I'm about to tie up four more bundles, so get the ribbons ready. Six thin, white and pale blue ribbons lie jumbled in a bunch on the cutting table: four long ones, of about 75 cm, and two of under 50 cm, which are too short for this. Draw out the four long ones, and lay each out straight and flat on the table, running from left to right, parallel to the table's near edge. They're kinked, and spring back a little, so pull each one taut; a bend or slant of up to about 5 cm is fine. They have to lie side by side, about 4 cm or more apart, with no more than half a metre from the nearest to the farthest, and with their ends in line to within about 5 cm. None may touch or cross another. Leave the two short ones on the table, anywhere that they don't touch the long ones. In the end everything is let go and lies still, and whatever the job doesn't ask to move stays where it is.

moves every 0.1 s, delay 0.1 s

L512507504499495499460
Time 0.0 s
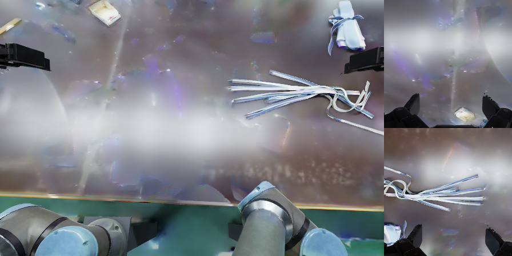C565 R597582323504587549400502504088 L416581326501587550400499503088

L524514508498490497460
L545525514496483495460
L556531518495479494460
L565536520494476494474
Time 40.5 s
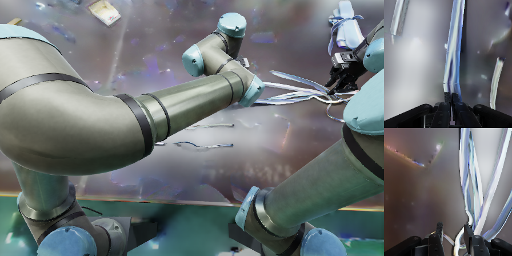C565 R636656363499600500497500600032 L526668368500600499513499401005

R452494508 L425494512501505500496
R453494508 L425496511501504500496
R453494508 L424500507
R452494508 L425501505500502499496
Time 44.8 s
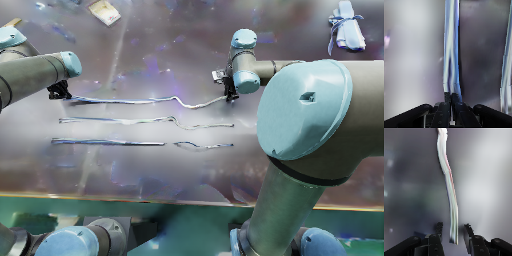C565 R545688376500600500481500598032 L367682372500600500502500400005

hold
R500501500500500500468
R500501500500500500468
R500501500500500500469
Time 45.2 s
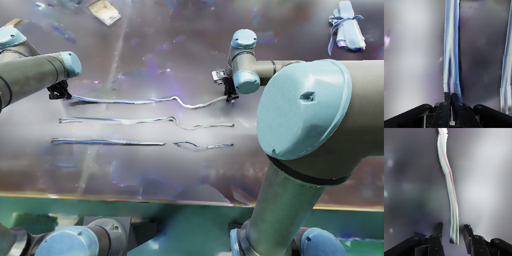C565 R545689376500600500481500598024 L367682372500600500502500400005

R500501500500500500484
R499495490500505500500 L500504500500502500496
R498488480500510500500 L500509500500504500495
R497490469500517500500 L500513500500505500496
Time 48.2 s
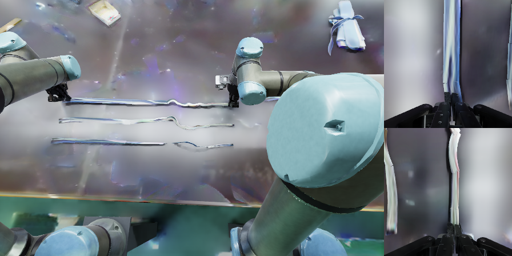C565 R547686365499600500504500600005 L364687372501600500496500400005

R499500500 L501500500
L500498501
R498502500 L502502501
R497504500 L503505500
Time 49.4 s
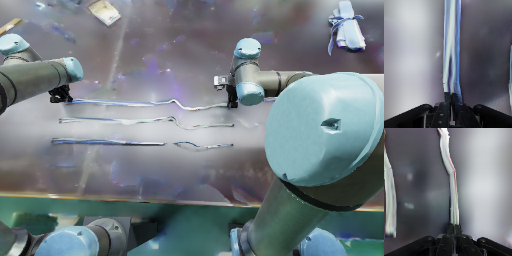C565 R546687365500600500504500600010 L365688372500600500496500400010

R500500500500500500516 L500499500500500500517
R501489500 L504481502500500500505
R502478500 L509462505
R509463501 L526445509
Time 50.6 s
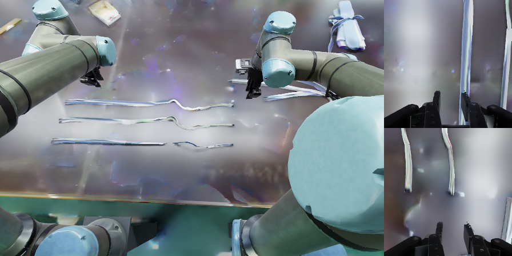C565 R564666365500600500503500600032 L410666380500600500496500400032

R536495501 L576499509
R536496501 L577499510
R536496501500499500500 L577500510
R536496502 L577500509500501500500
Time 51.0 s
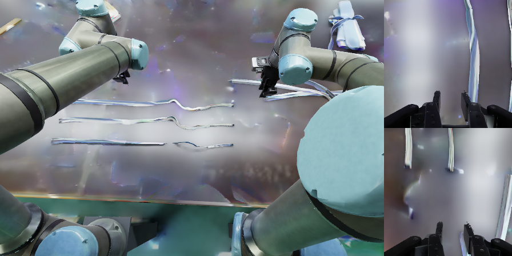C565 R577665366500600500502500600032 L438666384500600500496500400032

R537495502 L577500509
R537495502501499500500 L577500509
R536496501 L577500510
R536497502 L576500510
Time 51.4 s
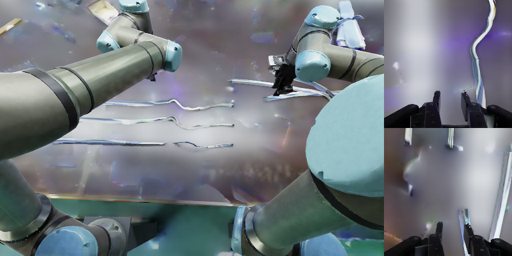C565 R591664367500600500501500600032 L466665387500600500495500400032

R536496502 L576500509
R536497502500499500500 L576501509
R536497501 L577501509
R536497501 L577501509
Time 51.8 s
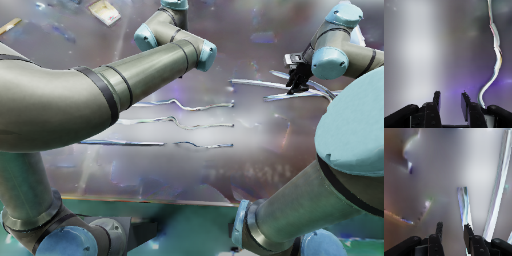C565 R604662367500600500500500600032 L495665391500600500495500400032

R536497501499499500500 L577501509
R536497502 L577502509
R536498502 L576504510
R536498501 L576507510
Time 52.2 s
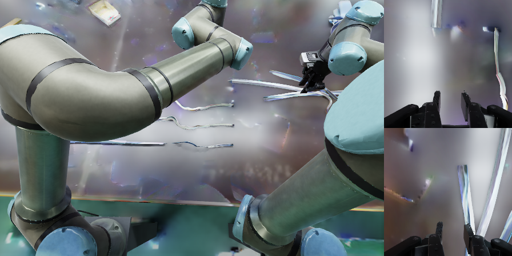C565 R617661368500600500499500600032 L523666394500600500495500400032

R536497501500499500500 L576509510
R530497501 L565509508
R524498501 L554509506
R512500500 L528506503
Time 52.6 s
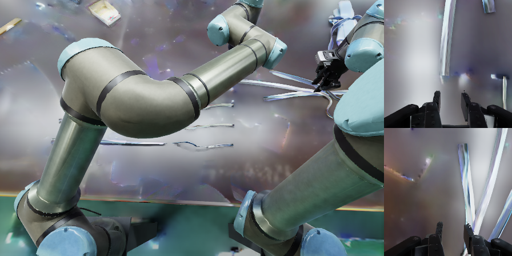C565 R629660368500600500499500600032 L549668398500600500495500400032

R505500500 L512504501
hold
hold
hold
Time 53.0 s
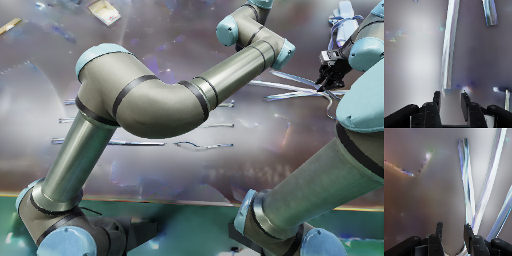C565 R632660368500600500499500600032 L554669398500600500495500400032

L504513502499502500500
L508526503499503500500
L512538504500504500500
L513540503500503500500
L510535502
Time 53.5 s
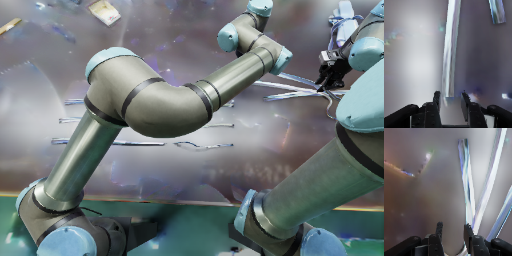C565 R632660368500600500499500600032 L557679399500600500492500400032

L505529501
L502518500
L501513499
L501506499
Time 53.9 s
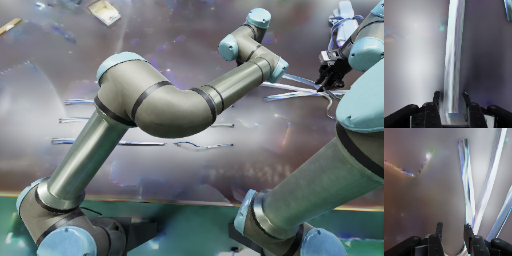C565 R632660368500600500498500600032 L559688400500600500491500400032

L501504499
L501502499
L501501499
hold
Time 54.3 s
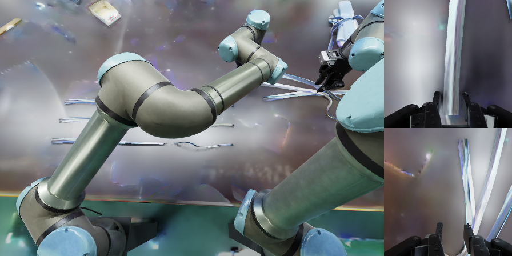C565 R632660368500600500498500600032 L559689400500600500491500400032

hold
L501501499500501500468
L500502499500500500468
L500502499500500500468
L500501500500500500483
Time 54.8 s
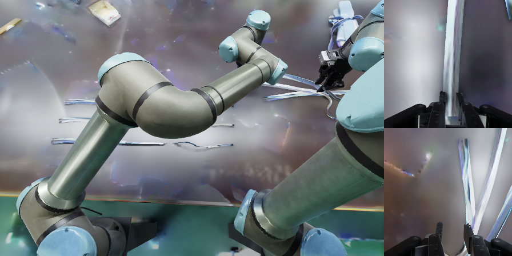C565 R632660368500600500498500600032 L559689400500600500490500400011

R496500501 L490483504
R491501502 L480466508
R482501504 L460455518500502500500
R477502504500502500500 L448456526500505500496
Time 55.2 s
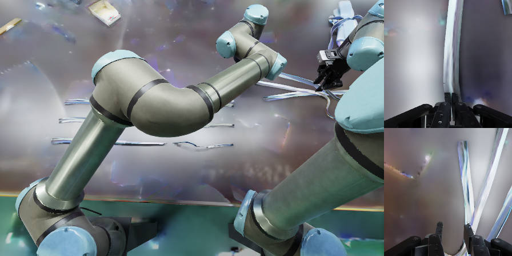C565 R630660369500600500498500600032 L554683401500600499490499401004

R471501505 L436464532500508500496
R469501506500503500500 L434469534500509500496
R466501507500503500500 L431477533501508500496
R466501507500503500500 L429481530501508500496
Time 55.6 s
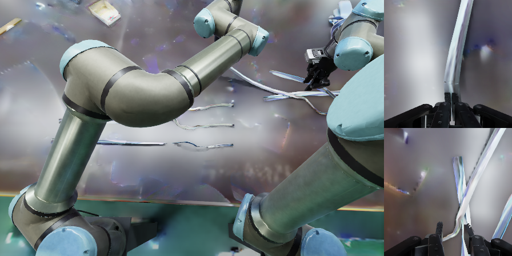C565 R619661371500600499501501600032 L532671413500600499480499402004

R466502507501503500500 L426486524501507500496
R466502507 L424489521500507500496
R466502507500503500500 L423494516500503500496
R466501507500503500500 L422497514
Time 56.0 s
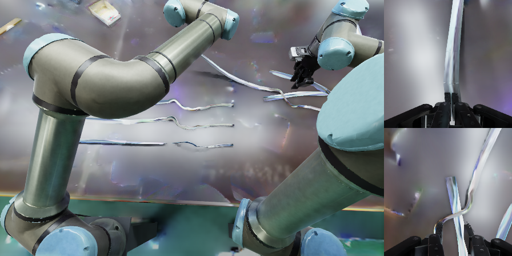C565 R607662374500600500504500600032 L505667421499600499472499404004

R467501507500503500500 L422500509501497499496
R467501507500503500500 L422501507501496499496
R466503507 L422503504500495500496
R466502507500503500500 L422504503500496500496
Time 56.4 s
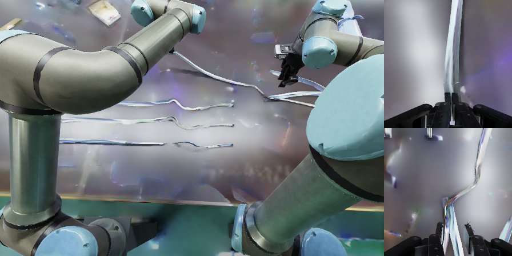C565 R594662376500600500508500600032 L476668425500600500474500403004

R466502507500503500500 L421507501500496500496
R467501508501503500500 L421507500501497500496
R467502508500503500500 L422508499500496500496
R466502507 L422508499500496500496
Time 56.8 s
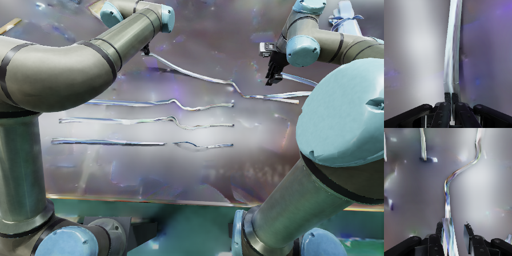C565 R582663379500600500511500599032 L448672425500600499479499402004

R466502507500503500500 L422508499500496500496
R466502507500503500500 L422509499501497500496
R467502508500503500500 L422510499501497500496
R466502508500503500500 L422512498500496500496
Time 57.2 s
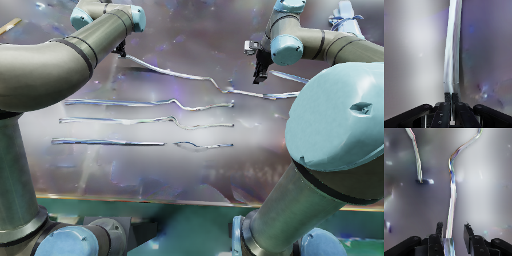C565 R570664382500600500515500599032 L419675425500600500483500401004

R467502507 L422512498500496500496
R467502507500503500500 L422511499500496500496
R472502506 L422511499500497500496
R475501506500503500500 L422511499500496500496
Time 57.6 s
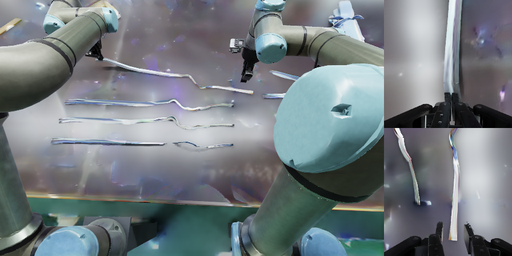C565 R557664384500600500518500598032 L391679424500600500488500401004

R483501504 L439509498
R487500503 L455507498
R494501501 L480503499
R497500500 L491501499
